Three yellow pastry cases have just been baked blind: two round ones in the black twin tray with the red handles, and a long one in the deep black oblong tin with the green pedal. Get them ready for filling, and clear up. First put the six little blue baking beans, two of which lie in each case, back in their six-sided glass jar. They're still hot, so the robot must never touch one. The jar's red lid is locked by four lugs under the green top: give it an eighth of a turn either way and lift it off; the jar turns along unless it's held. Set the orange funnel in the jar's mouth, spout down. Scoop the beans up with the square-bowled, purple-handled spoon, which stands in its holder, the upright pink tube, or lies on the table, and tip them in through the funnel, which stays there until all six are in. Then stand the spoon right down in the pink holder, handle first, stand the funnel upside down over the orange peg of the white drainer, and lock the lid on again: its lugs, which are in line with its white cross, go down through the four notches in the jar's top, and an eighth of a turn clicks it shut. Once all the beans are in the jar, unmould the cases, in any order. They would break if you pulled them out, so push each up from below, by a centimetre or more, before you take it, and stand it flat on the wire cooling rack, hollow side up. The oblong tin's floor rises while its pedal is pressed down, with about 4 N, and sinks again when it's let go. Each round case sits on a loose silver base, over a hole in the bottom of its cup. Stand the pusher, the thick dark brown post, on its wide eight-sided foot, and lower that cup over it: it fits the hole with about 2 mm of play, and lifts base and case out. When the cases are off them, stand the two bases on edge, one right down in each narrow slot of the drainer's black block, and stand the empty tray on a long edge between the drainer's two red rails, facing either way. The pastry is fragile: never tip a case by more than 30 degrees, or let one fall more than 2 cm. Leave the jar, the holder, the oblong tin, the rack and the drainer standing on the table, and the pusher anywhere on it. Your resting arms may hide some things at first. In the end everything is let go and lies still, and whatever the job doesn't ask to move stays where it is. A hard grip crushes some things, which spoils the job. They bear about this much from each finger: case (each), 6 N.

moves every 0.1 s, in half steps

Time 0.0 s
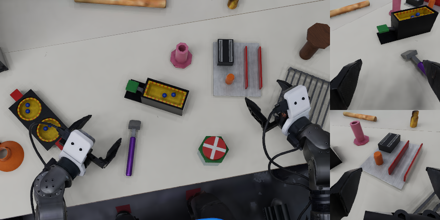C574 R555724326451536579587511549082e577706243 L466726305553537576580506441083e450708224

R489504482502484498493 L521496494500504500484
R478508464504468499493 L541494485498506500484
R466514439507444495500 L580488473496512501491
R456516425509430495500 L604484465496516501500
R452520414509422494500 L621480458496518501500
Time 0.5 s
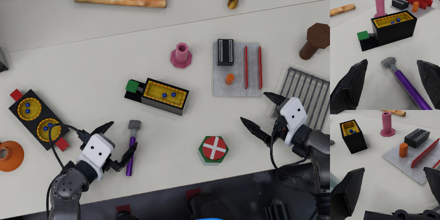C574 R550726318431535564570509571076e579704241 L477724302558538572577505436067e451709223

R451522410509420494500 L626482455494518501500
R451524406509420494500 L628482453494520501500
R453524407509420494500 L628484453494520501500
R461522420507432495500 L626484453493520503500
R469518432507444495500 L624486451491520503500
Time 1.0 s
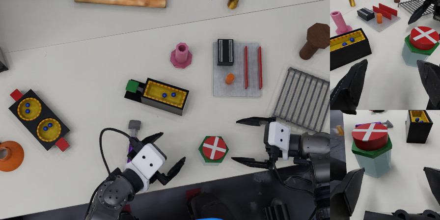C574 R538730297407534514516502599076e580704245 L506719293567540562567503426067e458713227

R483512458503466496500 L601492457493518503500
R491506480502484498500e514484511 L580498461493514503500
R499504496e515484507 L545502475495508503500
L525500486
R496498501 L507502493
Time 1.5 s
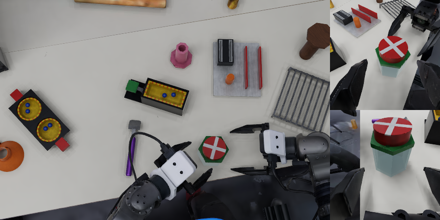C574 R536732293406535503504501600076e581702246 L518718288570544556562501421067e464715233

R497496504 L507498497
R501496504 L507498497
L507498497
L505498497
hold
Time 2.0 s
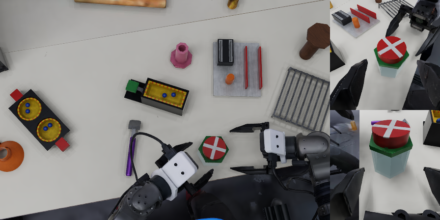C574 R536731293406534504504500600076e581702246 L519718287571544555561501421067e464715233

hold
hold
hold
R484506497 L511508508
R468510496 L524516516
R456514496 L530522524
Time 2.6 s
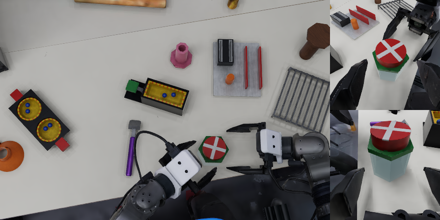C574 R533732293406534505505500600076e580703246 L521719289571543556561501421067e465716234

R456518496 L530522526
R456518498 L528522523
R458518497 L528520523
R470514497 L520514516
R485508495 L509508508
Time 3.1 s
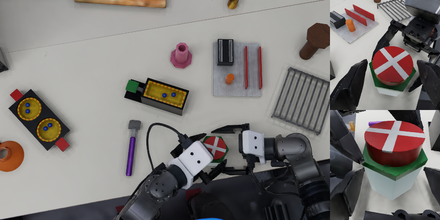C574 R526735294406534505505501600076e578705247 L527723293571544555561501421067e469716237

R494504497
R494502497
R496502497
R496502497
R496502497
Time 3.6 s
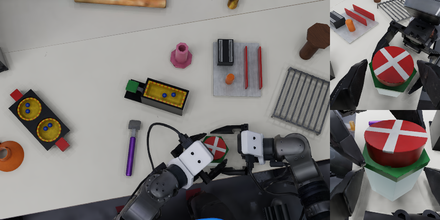C574 R526735293406535504505501600076e577705247 L527723293571544555561501421067e469716237

hold
hold
hold
R500500500500500502464 L500500500502500500468
R500500500500500502464 L500500500502500500468
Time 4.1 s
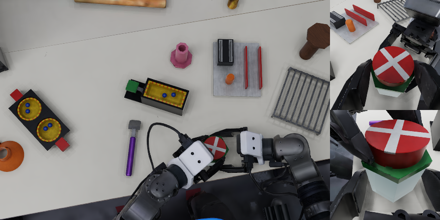C574 R525735293406534504504500600059e577705247 L527723293571543556561502421052e469716237

R502500500500502500478 L500500500500500500481
R502500500500502500485 L500500500500500500486
R502500500500502500485 L500500500500500500486
R502500500500500500485 L500500500498500500486
hold
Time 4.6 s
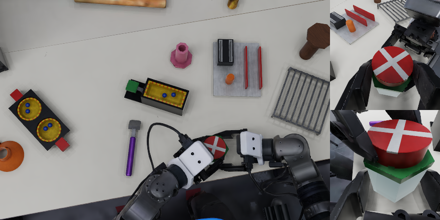C574 R525735293406534504504500600056e577706247 L527723293571543556561502421050e469716237

hold
hold
hold
L500500500500514500490
L500500498500526500490
L502500498500538500490
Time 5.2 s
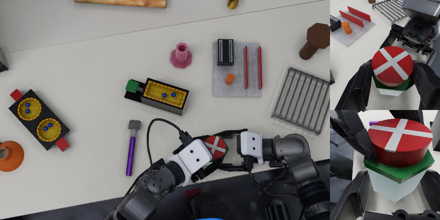C574 R525735293406534504504500600056e577706247 L527723293576544549553502415050e466714240

L500500498500542498490
L500502498498544498490
L500500498498544498490
L500500500498546500490
L500502498498546500490
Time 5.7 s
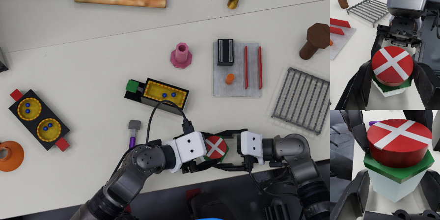C574 R525735293406534504505500600056e577706247 L527723293587544520522502402050e460709249

L500502498500546498490
L498500498500544498490
L498500498500542498490
L496502497498540500490
L496502499498524500490
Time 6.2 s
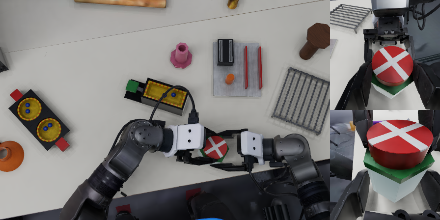C574 R525735293406534504505500600056e577705247 L528723293590544494492502400050e461704257

L496500499498512500490
hold
hold
hold
hold
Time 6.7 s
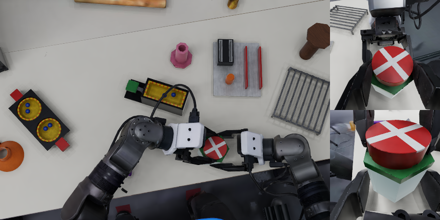C574 R525735293406534504505500600056e577705247 L528723293589543489487502401050e461703259

L500490502
L500480500
L500468500
L502458500
L502464502
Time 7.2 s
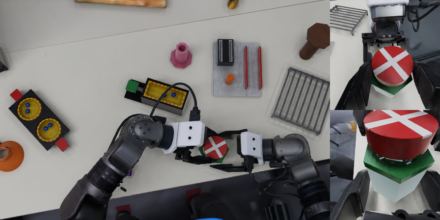C574 R525735293406534503504500600056e577705247 L528720292589545488487500401050e461702259

L502476502
L501486506
L501486506505498497490
L501486506505498497490
L501486508505498497490
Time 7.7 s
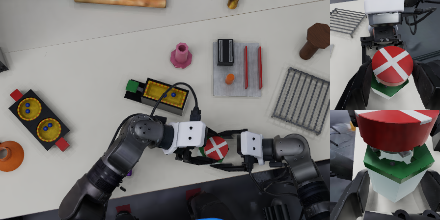C574 R525735293406534504504500600056e577705247 L528719292589544487486500401050e461702260

L501492506
L501494504
L502498502
L500498502
hold
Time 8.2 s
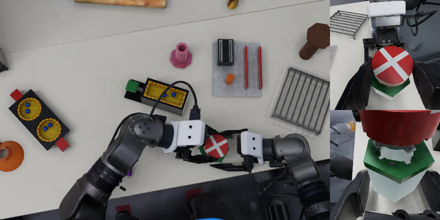C574 R525735293406534504504500600056e577705247 L528718293589544489487501401050e461702260

hold
hold
hold
R500500500500500500520
R500500500500500500520
R500500500500500500515
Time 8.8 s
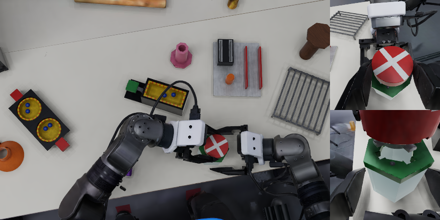C574 R525735293406534504505500600074e577705247 L528718293589543489487501401050e460702260

hold
hold
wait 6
R520492500 L480496509500488500490
R543484497 L460490519500476500490
R563474497 L424490537500454500490
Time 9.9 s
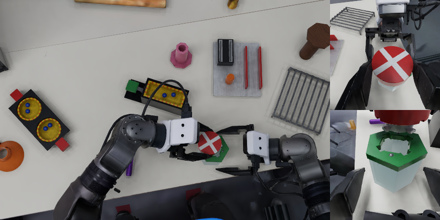C574 R530734293407535504505501600075e579704247 L523717295590544498497501400050e457702257

R569470500 L404490548500440498490
R546478502 L386498557500428498490
R522488502e518480503 L382502558500426498490
R504494501e513482504 L377510562502424498490
L375514563502424500490
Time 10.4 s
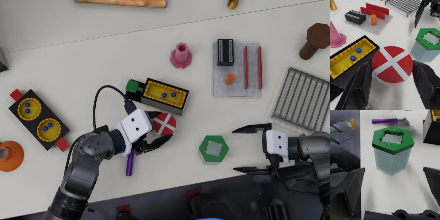C574 R538731293406535504504500600075e583700247 L498719307579544543548500412050e449704244

R496498499 L373518563502424500490
L370522560502426500490
L370534558500426500490
L370544556500426502490
Re509488506 L390548546499438504490
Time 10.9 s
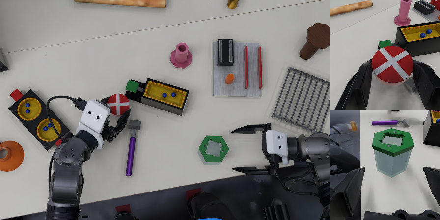C574 R537731293406534504505500600075e583700247 L472725319546543578586499450050e451708239

Re509486506 L409548533497450504490
L444542517497472504490
L471538505497486504490
L490534500499496504490
L496534497
